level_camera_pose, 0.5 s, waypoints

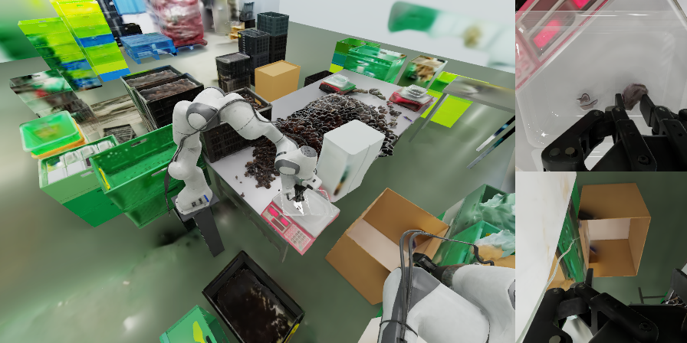R 491 595 138, 37 88 31, -60 -2 80, 87. L 213 866 588, 1 100 0, -2 0 100, 25. Camera 994, 0 74 67, 100 0 0
R623649285537588531440498580087 L553716397501600500498500600025

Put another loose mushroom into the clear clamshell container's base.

L553716397501600500497500600026
